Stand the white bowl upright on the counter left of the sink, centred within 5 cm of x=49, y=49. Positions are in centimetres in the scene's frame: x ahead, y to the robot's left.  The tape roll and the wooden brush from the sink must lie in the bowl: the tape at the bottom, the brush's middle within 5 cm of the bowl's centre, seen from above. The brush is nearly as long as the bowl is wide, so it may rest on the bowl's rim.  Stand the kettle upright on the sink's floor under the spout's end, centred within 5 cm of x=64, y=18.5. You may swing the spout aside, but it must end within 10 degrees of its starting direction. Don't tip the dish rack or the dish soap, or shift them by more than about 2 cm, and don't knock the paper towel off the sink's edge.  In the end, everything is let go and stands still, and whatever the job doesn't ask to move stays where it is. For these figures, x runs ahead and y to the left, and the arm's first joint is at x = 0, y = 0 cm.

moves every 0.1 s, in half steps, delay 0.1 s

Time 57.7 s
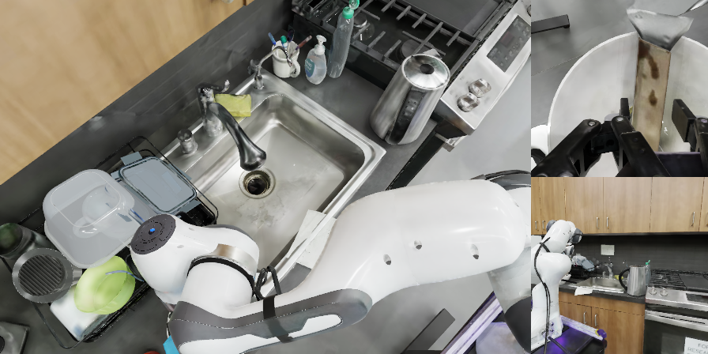C563 R475697256515593467410500457052e579595273

R508494501
R508496501
R508498501
R506498500
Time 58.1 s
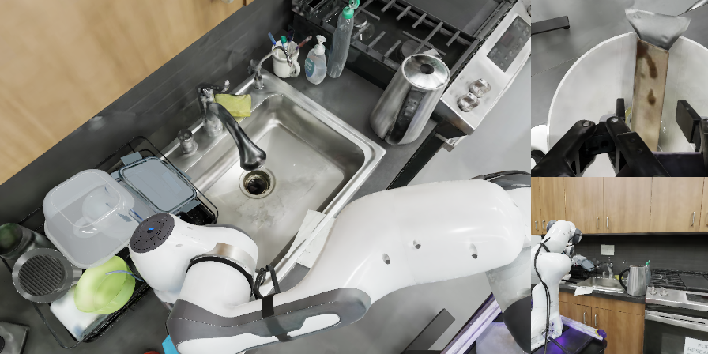C563 R475696257516593467410500457052e579596273

R506498500
R504498500
R504498502
R504498502
R504498502
R504498502
R504498502
R504498502
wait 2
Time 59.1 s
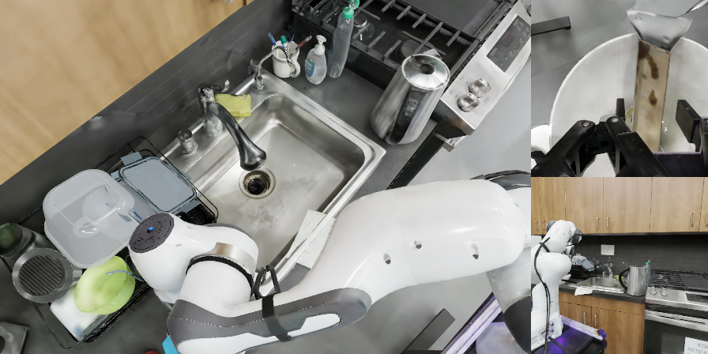C563 R476696257516593467410501457052e579595273

hold
R504502500
R504502500
hold
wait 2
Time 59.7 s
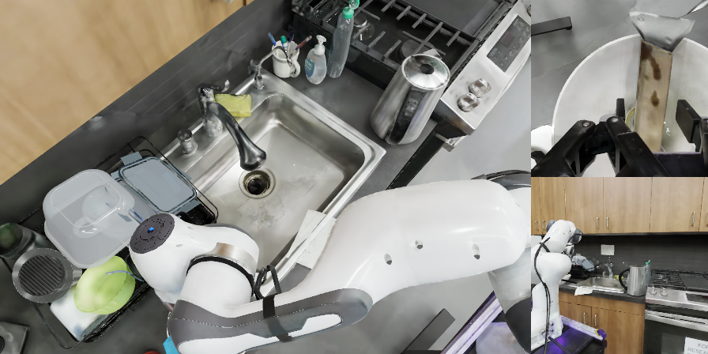C563 R476696257517593467410501457052e579595273

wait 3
R499478514
R502454528502504500500
R526428558504510500500
R549410581506516498500
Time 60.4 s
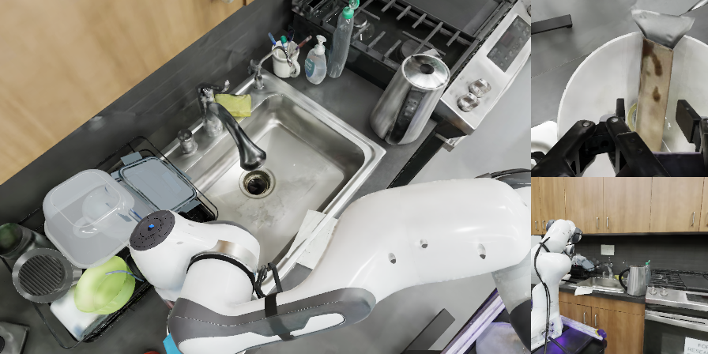C563 R477692260516594469409501459052e582592273

R567418586506518496500
R577434579506518496500
R578454567504516496500
R562472540502512496500
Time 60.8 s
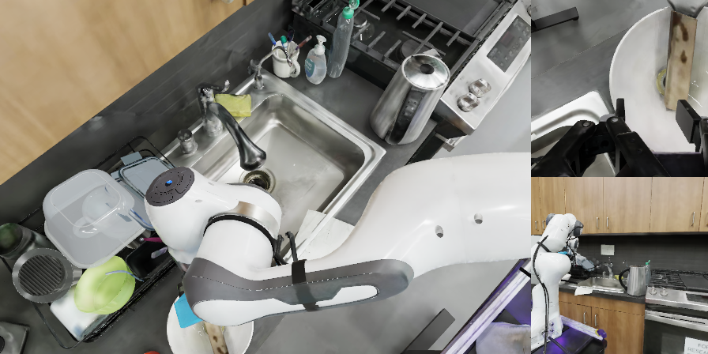C563 R485681275514595472406504467052e589584274

R560480538502512496500
R560482540502512498500
R565480548502514500500
R552482539502512500500
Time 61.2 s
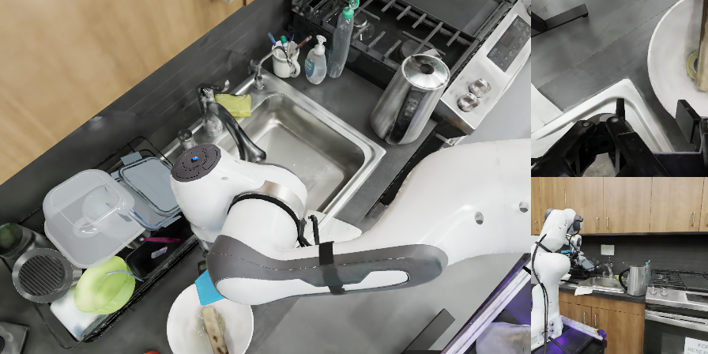C563 R494678282515596475404508472052e596578273

R553480544502512502500
R553480546502512502500
R559480552504512504500
R545484541502510504500
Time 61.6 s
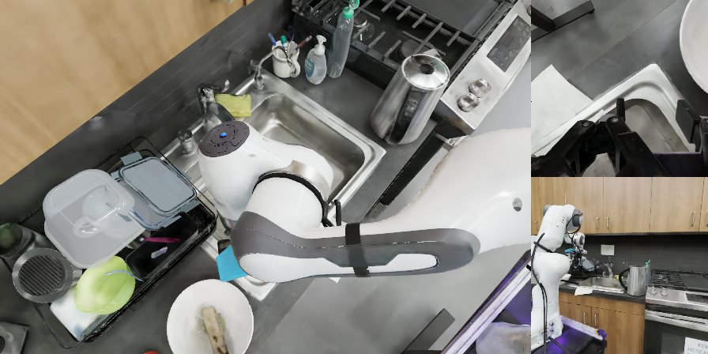C563 R503675291514596477403510480052e602573272

R547484541502510504500
R549484543502510504500
R555482552504510504500
R543486541502508506500
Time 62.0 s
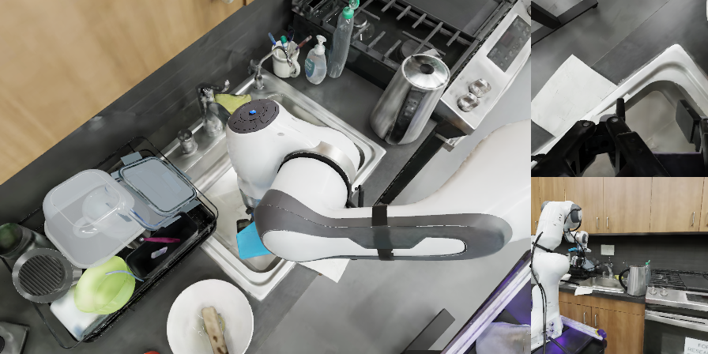C563 R511672300514597479401511487052e608570270

R545484543502508506500
R547484545502508506500
R555484554504508506500
R541486541502506506500
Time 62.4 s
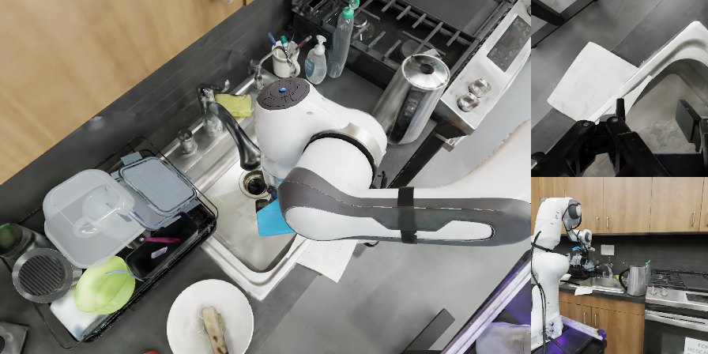C563 R519670308512597481401511494052e613567269

R543486543502506506500
R545486545504506506500
R551484553504508506500
R541488545502504506500
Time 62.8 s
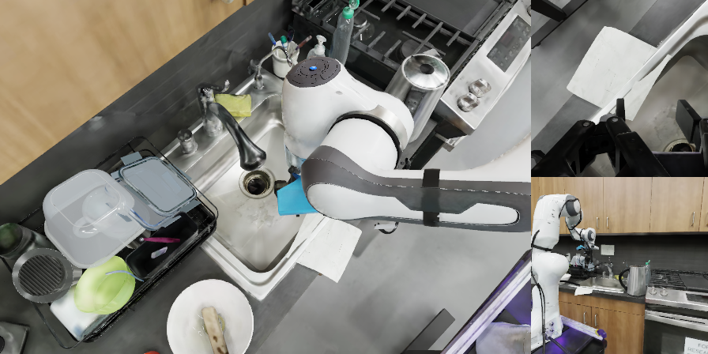C563 R528667316511598483401511501052e618565267

R543486547504504504506
R545486551504506504506
R550484557506508504505
R539488549504504504500
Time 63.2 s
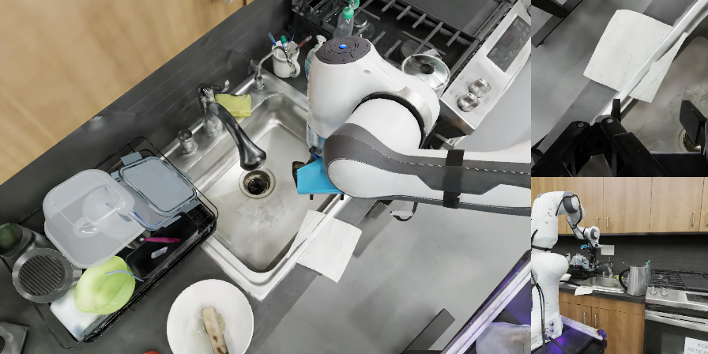C563 R536665324509598484401510507058e622563266

R543488553506504504500
R545488555506504504500
R552486563508506505500
R543488553506504502500
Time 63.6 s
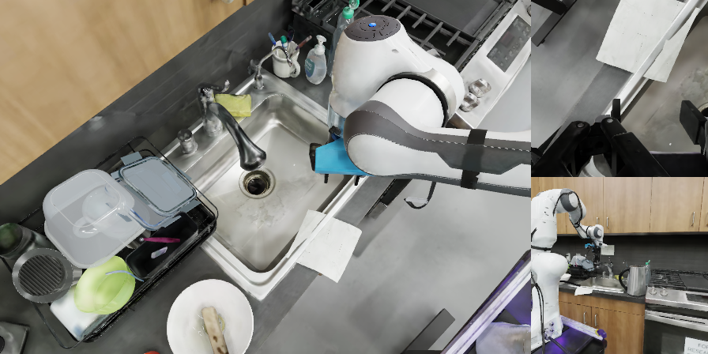C563 R544662332507599486401509514058e625562265

R545488555508504503500
R546486557508504503500
R554486566508504503500
R543488555506502502500
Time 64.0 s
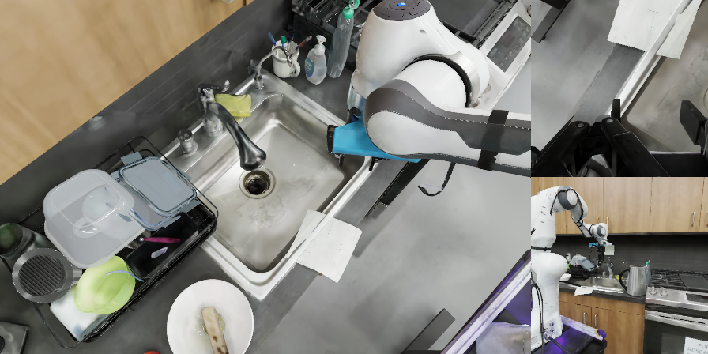C563 R552660340506599488402508521058e628561264

R544488559508504503507
R546488561508504503507
R552486567508506501505
R541490555506502500500
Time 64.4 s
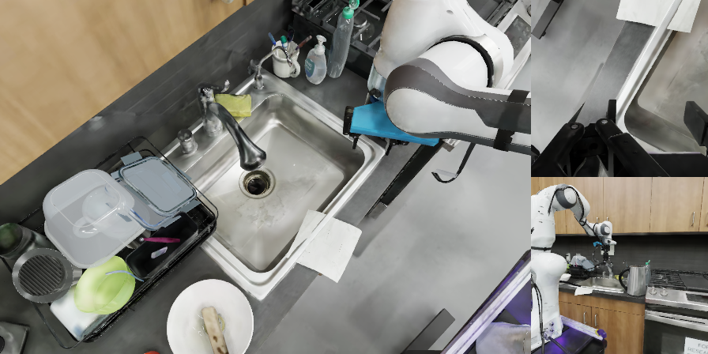C563 R560658349504599490404507527065e630561264

R542488559506502502500
R544486563508504503500
R548484569508504503500
R551482575508506501500
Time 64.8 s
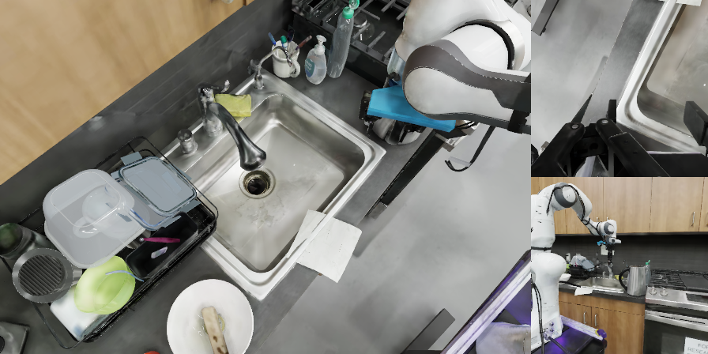C563 R569656357503600493406505533065e632561264

R553482580508506501500
R540484571508504501500
R539484573508504503506
R541484575506504502506
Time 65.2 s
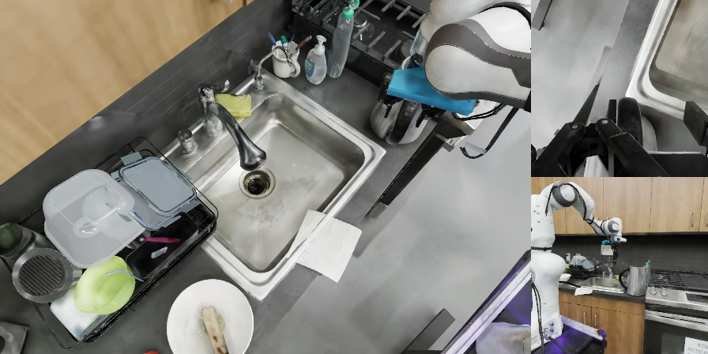C563 R578654365502600496408503540065e634560265

R528488562506500500505
R526490564504500500500
R520494561504500500500
R514496557
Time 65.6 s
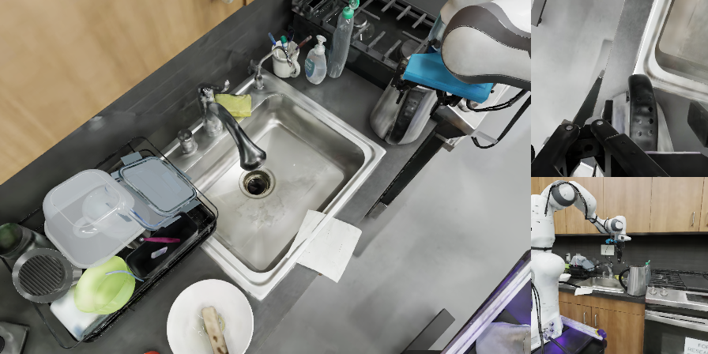C563 R585651371500600498410501544071e635561266

R514500557504498498500
R511502555
R507502553502498498500
R503504548
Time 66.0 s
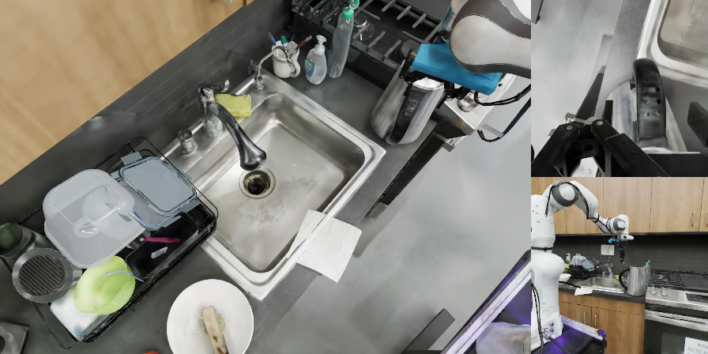C563 R589650375500600499412501547071e635561267

R501504546
R499506542502494500500
R499506542502494500500
R499506540502494500500
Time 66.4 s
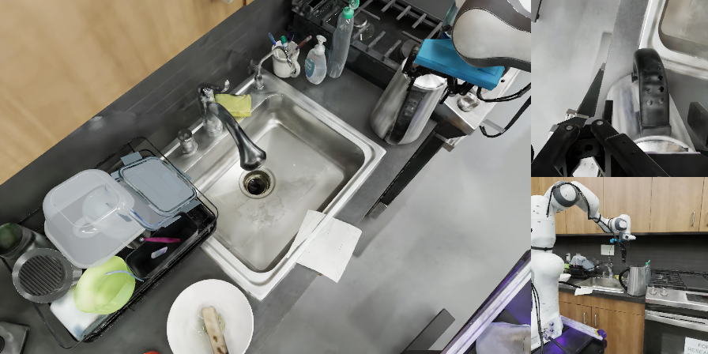C563 R591651378500600499412500548071e635561268

R497508540502494500500
R495510540502494500500
R492510536500494500500
R488510531500492498500
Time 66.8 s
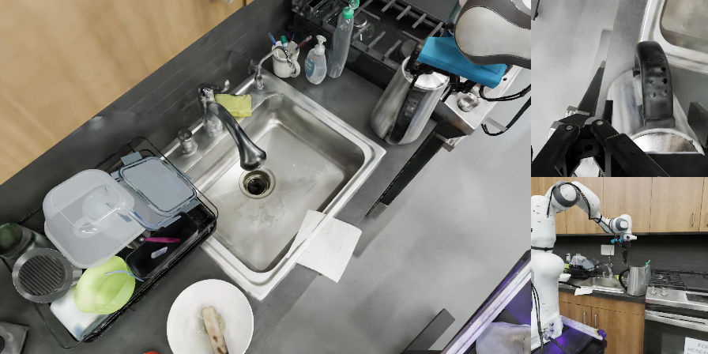C563 R592651379500600500413500549071e635561269

R486508529500492500500
R486506527500492500500
R486504527500492500500
R486504527500492500500
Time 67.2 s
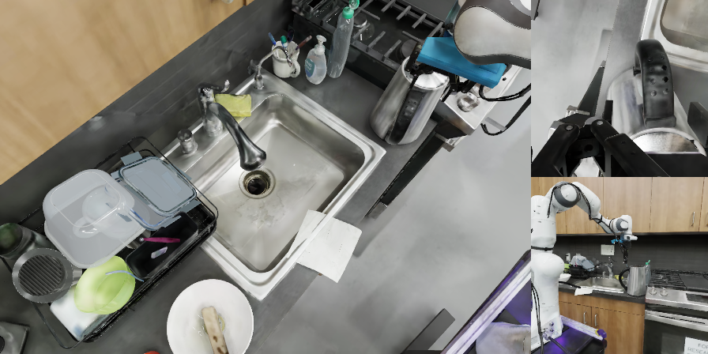C563 R592651380500600500412500548071e634562270

R486504525
R489504517
R493502508
hold
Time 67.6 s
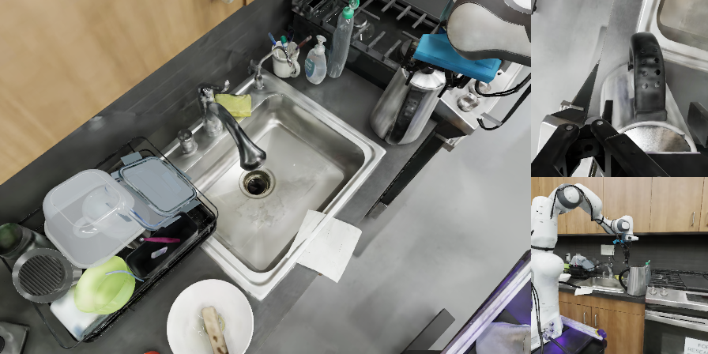C563 R591652384500600500411500545071e633563272

R500496496
R501496492
R501496492
R501498490
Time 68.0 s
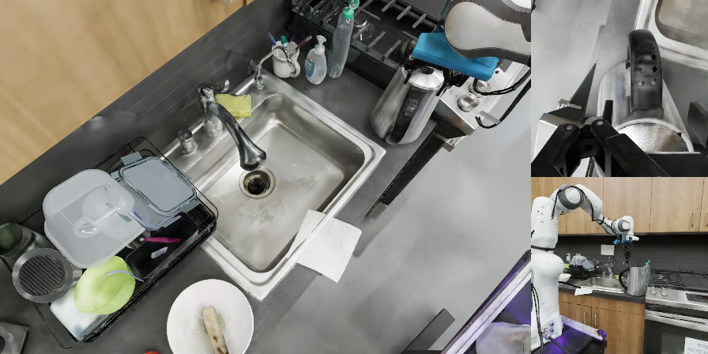C563 R591652384500600500411500545071e633563273

R501498492
R501498492
R502496494
R502496494
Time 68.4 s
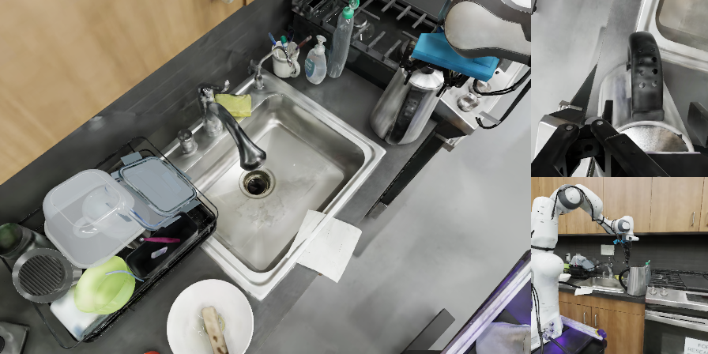C563 R590652384500600500411500545071e633563273

R502498496
hold
hold
R502504498
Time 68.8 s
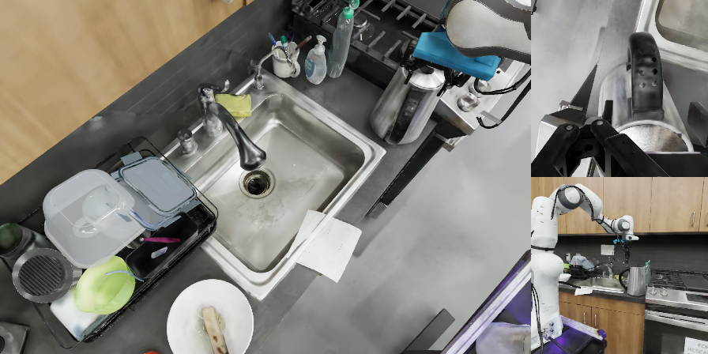C563 R591652383500600500411500545071e633563273

R502504498
R502504496
R500502498
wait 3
R498522502
R498544504502498500500
R499564510
